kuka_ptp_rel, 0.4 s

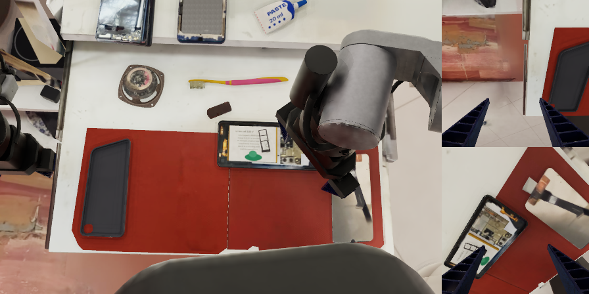R joints -68 -61 71 -111 -78 75 37, 314 -168 46, -1 0 -100, -87 -50 1, 96. L joints -68 77 -71 -106 86 74 50, 339 282 77, 0 0 -100, -14 -99 0, 78. Camera 140 -8 833, 26 -3 -96, -11 -99 0

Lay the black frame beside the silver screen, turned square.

R: PTP_REL {A1 -1.14, A2 5.00, A3 -1.20, A4 4.51, A5 0.93, A6 1.45, A7 16.11}
L: GRIP(78.8)
